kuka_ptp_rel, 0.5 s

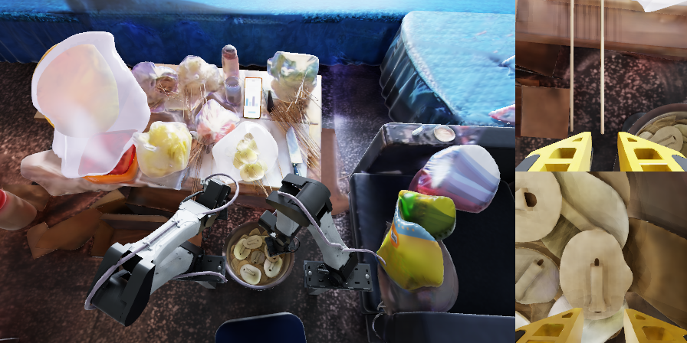R joints 54 126 28 11 -8 35, 104 -45 293, -8 12 -99, 31 -94 -14, 25. L joints -24 57 18 -27 -13 -26, 202 180 471, 47 4 -88, 8 -100 0, 17. Camera -138 17 1363, 48 2 -88, 5 -100 0

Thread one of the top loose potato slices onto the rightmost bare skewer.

R: PTP_REL {A1 0.00, A2 -0.01, A3 0.02, A4 -0.07, A5 -0.05, A6 0.10}
R: GRIP(24.8)
L: PTP_REL {A1 0.17, A2 -0.19, A3 -0.29, A4 0.05, A5 0.09, A6 0.16}
L: GRIP(16.3)
